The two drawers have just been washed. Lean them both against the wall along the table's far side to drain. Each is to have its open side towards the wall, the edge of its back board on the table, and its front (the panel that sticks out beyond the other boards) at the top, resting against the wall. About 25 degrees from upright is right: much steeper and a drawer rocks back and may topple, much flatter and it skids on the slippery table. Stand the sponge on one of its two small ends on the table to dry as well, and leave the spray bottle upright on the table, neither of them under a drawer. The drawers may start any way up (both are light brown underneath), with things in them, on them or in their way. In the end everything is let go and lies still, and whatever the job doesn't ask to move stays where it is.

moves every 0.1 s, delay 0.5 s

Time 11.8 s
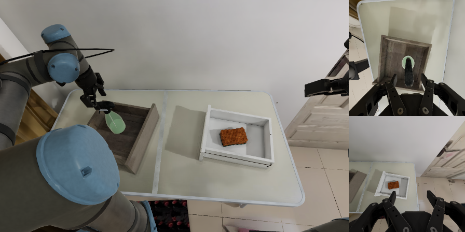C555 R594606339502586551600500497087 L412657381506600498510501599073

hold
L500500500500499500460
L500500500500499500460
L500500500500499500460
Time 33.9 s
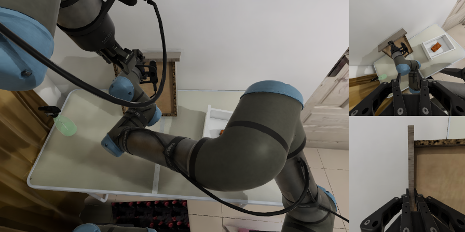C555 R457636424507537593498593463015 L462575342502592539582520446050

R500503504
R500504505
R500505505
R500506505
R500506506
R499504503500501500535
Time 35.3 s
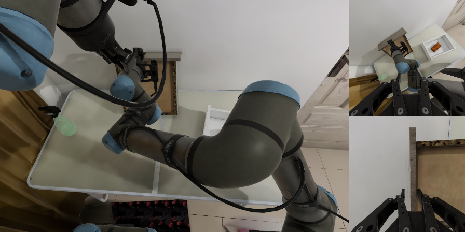C555 R457636426507536593496593464045 L462575342502592539582520446050

R499504500
R499505499
R499505499
R499505499
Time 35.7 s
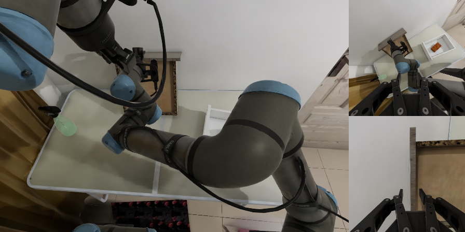C555 R457636426507537593497593463050 L462575342502592539582520446050

R499504500
R499504500
R499504500
R499503500
R499503500
R499502500
R499502500
R499502500
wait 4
R500496490
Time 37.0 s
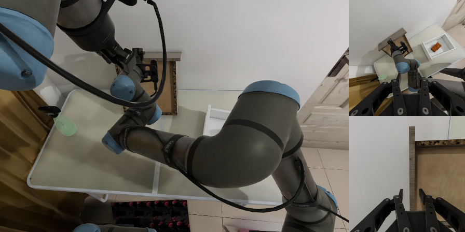C555 R457636426507537593497593463050 L462575342502592539582520446050

R499493481
R500487465
R502484458499501500500
R519495453493502497500
R534508455487503495500
R550523460483503492508
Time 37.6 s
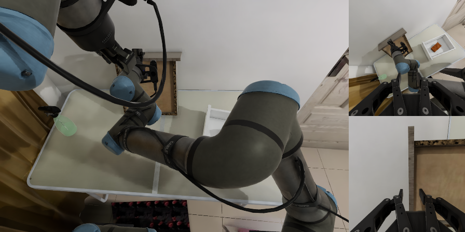C555 R457636425507537593498593463050 L462575342502592539582520446050

R553528465482503492508
R557531468481503491512
R558531468480503492505
R558531468480503492508
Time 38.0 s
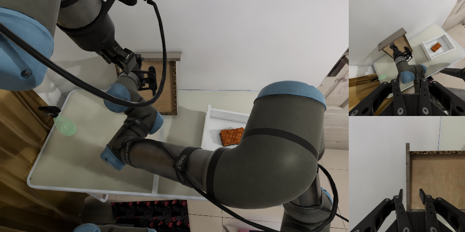C555 R460634410509542590499591458050 L462575342502592539582520446050

R558531468480503492500
R557531468480503491508
R557531468480503491505
R557531468480503492509
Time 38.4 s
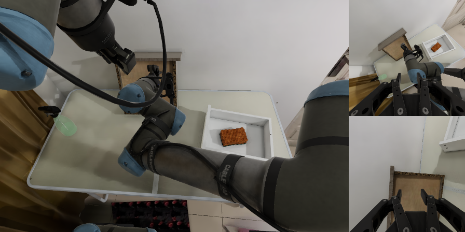C555 R482646395519562576507576435063 L462575342502592539582520446050

R557531468481503492500
R557531468480503492509
R557531468480503491500
R557530468480503492508
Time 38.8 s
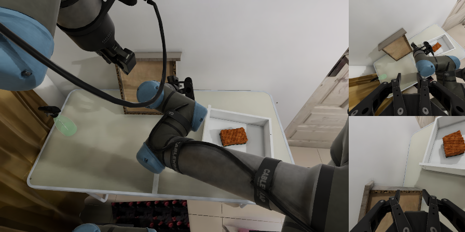C555 R500656385528575559512559420069 L462575342502592539582520446050

R556530468481502492500
R549526472483502494506
R542522476485502494500
R529515483490502496500
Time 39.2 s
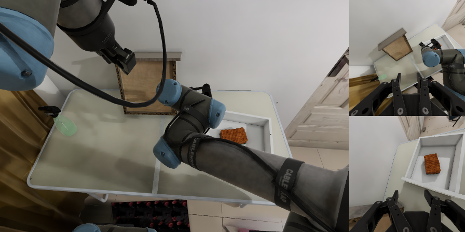C555 R523669372540585534513532406080 L462575342502592539582520446050

R521512488493501497500
R510506494497500499500
R505502497
R501500499
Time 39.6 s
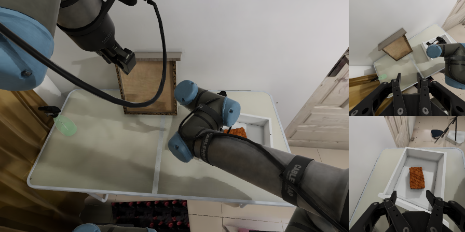C555 R539678362548586516513511401085 L462575342502592539582520446050

hold
hold
R504510500
R506521500
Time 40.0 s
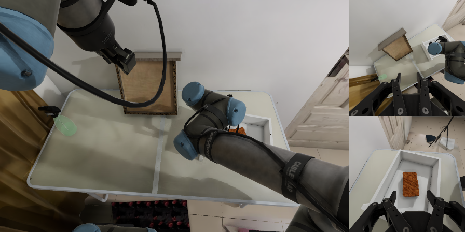C555 R546682358551586509512503401086 L462575342502592539582520446050

R509533501500499500500
R510537501
R511535501
R509530501
R507523501
R506519501
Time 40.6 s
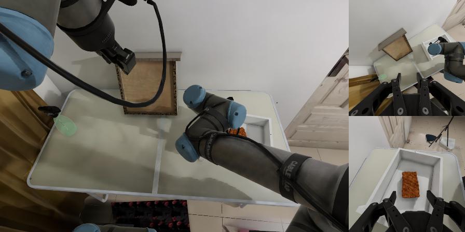C555 R547687358551586509512503401086 L462575342502592539582520446050

R504511500
R502505500
hold
hold
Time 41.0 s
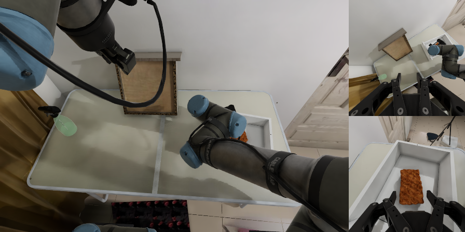C555 R551700359551586509513503401086 L462575342502592539582520446050

hold
R501500500500500500460
R500500500500500500460
R500500500500500500460
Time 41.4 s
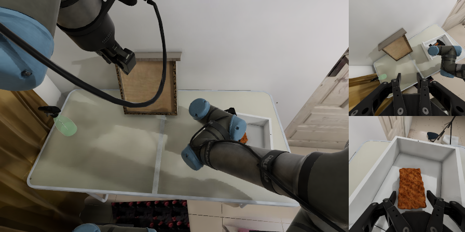C555 R552702359551586509513503401086 L462575342502592539582520446050

R500499500500500500460
R500499500500500500460
R500499500500500500460
R502490500500500500460
R504480500
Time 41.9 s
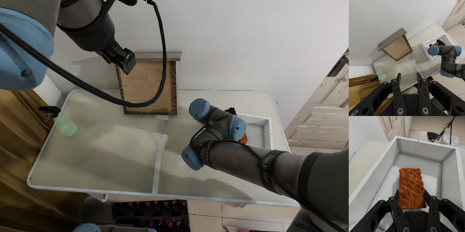C555 R552702359551586509513503401059 L462575342502592539582520446050

R508464501
R510455501
R512444501
R512439500
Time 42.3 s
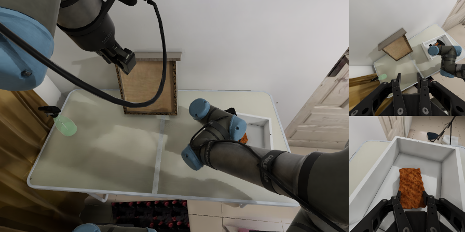C555 R552702359551586509513503401059 L462575342502592539582520446050

R502437498496498504490
R491438496491496508490
R465455493484492516490
R448471491480490520490
